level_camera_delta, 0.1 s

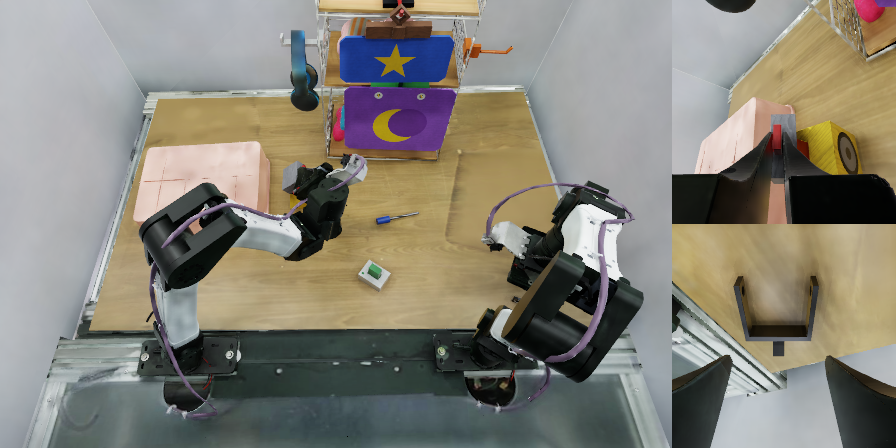R 416 787 300, 0 100 0, 43 0 90, 81. L -88 731 549, -16 12 98, 66 75 2, 7. Camera 861, -2 87 49, 100 2 0

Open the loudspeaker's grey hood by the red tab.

R500500500500500500501 L480497495498500471493
